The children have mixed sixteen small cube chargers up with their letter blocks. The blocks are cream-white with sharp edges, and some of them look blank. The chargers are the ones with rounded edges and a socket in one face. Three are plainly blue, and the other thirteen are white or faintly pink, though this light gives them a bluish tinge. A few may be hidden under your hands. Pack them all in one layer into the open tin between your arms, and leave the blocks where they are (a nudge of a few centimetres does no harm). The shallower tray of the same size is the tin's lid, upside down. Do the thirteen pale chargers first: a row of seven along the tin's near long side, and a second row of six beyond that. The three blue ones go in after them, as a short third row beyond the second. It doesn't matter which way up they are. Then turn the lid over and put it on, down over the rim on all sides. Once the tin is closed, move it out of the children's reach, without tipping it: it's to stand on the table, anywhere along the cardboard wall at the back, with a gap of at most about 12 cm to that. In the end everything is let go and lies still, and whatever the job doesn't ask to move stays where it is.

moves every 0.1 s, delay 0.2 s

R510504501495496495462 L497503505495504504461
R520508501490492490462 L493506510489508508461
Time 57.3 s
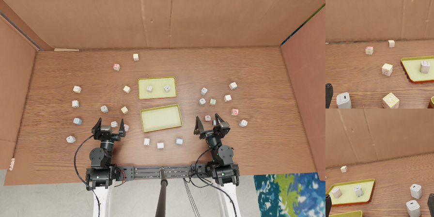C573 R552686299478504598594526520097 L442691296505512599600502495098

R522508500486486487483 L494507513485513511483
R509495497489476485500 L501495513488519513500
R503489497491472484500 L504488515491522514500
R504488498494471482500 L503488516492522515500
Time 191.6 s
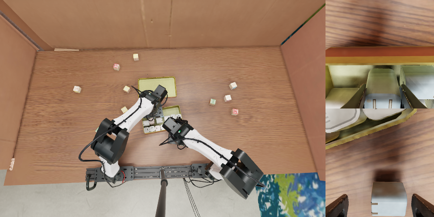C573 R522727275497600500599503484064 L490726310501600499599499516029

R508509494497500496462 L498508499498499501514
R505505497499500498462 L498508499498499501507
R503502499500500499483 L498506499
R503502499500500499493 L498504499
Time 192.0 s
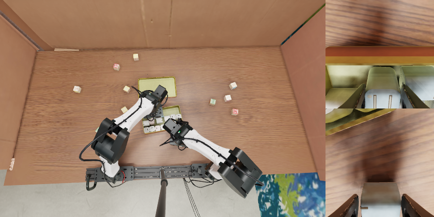C573 R524730273499600497599500484039 L490726310501600498599499517036

R502502499500500499493 L498502500
R502502499500500499493 L499502500
R503502499
R503502499
R502502499
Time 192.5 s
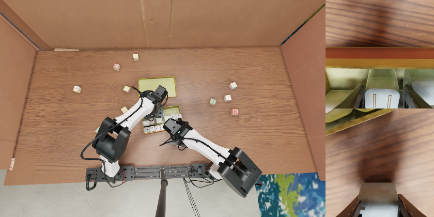C573 R524730273499600497599500484034 L490728310500600497599500517036

R500490502504500503490 L500488500503500499500
R497478504507500507490 L500477501505500497500
R495464507512500512490 L500462502508500495500
R492454509515500515490 L501448503511500493500
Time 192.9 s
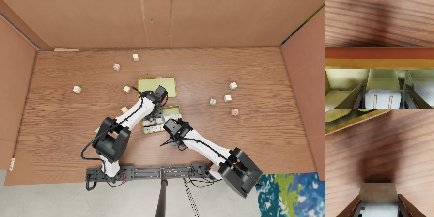C573 R524730273499600497599500484034 L490728309500600497598500517036

R494456513509497509490 L500447504509509494500
R496460519503493501490 L497455504505517497500
R489469534500491499490 L494467513504523499500
R484476547501490500490 L490471522505526498500
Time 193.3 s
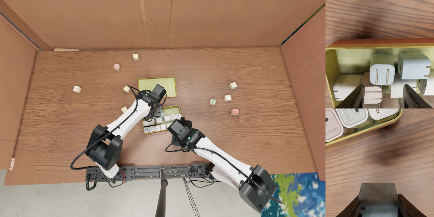C573 R523718274488599508598513486034 L489718309504600502599496514036

R489485535501491501490 L491477520504520498500
R490488534500490500490 L488484520503522499500
R489486538499490500490 L486489522502525499500
R489487534500492501490 L488492519502520500500
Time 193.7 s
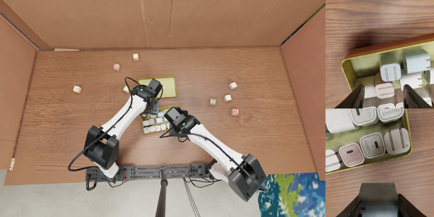C573 R520714284491599507599509491034 L486712312504600503600496497036

R489487535500491501490 L486493520501522500500
R489486539499491501490 L485492522501525500500
R490488535500493502490 L487492521502520500500
R490488536500492502490 L485492521502522500500
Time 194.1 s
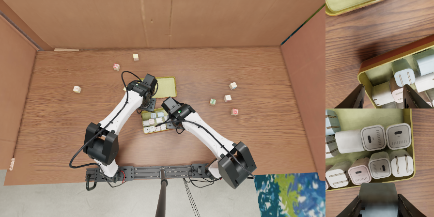C573 R518713294495600503600505499034 L482712317504600501597496476036

R490487538499491500490 L484492522502524500500
R490488535500493501490 L487492520502520500500
R489494534500491501490 L485493521502522500500
R488498534498490499490 L484493523501525500500
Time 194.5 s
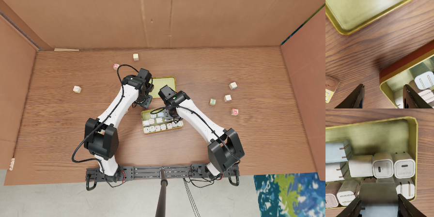C573 R515712305497600500600503505034 L476712322503600500591497458036

R485505530499490499490 L479493528501528500500
R486512519499491499490 L476494529502529501500
R492505510500494499490 L477494528502531501500
R494497509502496501490 L477493528502532501500
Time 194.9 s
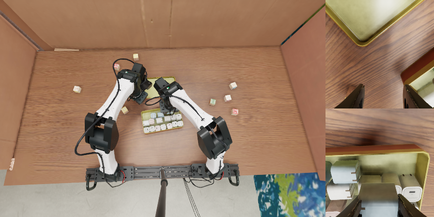C573 R511716313500600496599500513034 L470713328502600498580497440036

R494491510503497502490 L478493527502530501500
R494490509503497502490 L479494524502527501500
R494490509503497502490 L482494520502524501500
R495491508503498502490 L488493514502517501500
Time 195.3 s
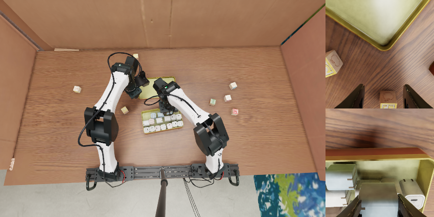C573 R511718313502600494599499515034 L464713334502600497563497423036

R496493506502498501490 L489493513502514501500
R498496503 L490492512502512501500
R499497502 L488493512502511501500
L488494511502510501500
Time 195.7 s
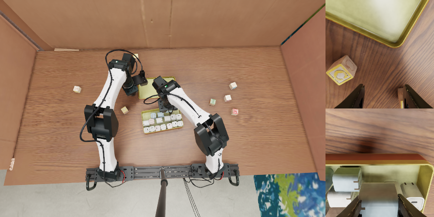C573 R509717315500600497599500517034 L460714338501600496548496413036

L488494511502510501500
L489493511502510501500
L490493510501509501500
L492493508501507501500
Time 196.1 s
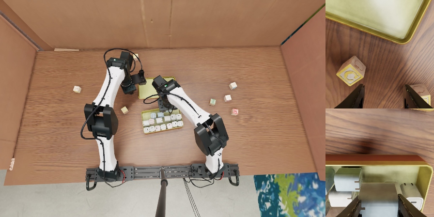C573 R509716315500600497598500518034 L458714340500600497540497409036

L493493506502504501500
L494493505502503501500
L495493504
L495493504
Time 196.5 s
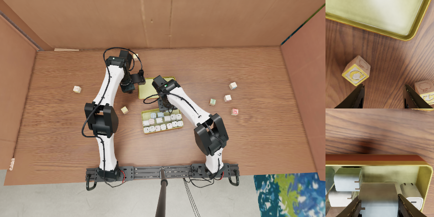C573 R509716315500600497598500518034 L456714342500600496534497406036

L495493504
L496493504
L497495503
L499498501
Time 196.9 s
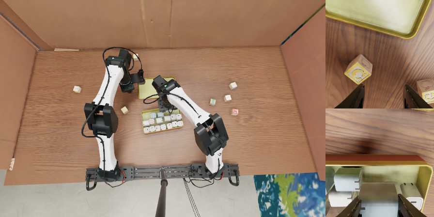C573 R509716315500600497598500518034 L456713342499600497533498406036

hold
hold
hold
R505505499
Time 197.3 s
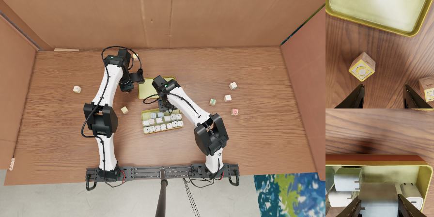C573 R509716315500600497598500518034 L455712343499600498533499405036

R509510498500501500490
R510510497
R509508496
R506503498
R506503498
R506503498
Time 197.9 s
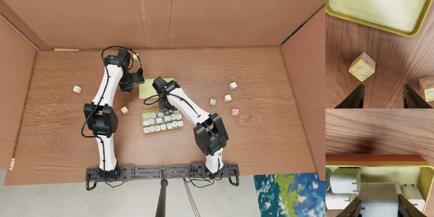C573 R509718315501600496598500518034 L455712343499600498533499405036

R506503498
R506508498
R504513500
R504515500
R503516500
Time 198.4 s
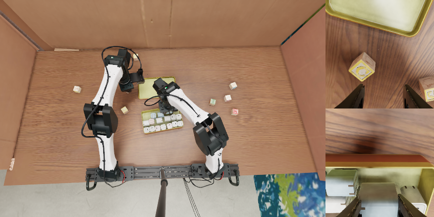C573 R510721314501600496598500518034 L455712343499600498533499405036

R503515500
R504515500
R498513495
R493512490
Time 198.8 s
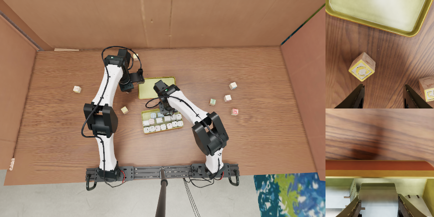C573 R510724314500600497598500518034 L455712343499600498533499405036

R493510491
R495509493
R496508495
R498508495
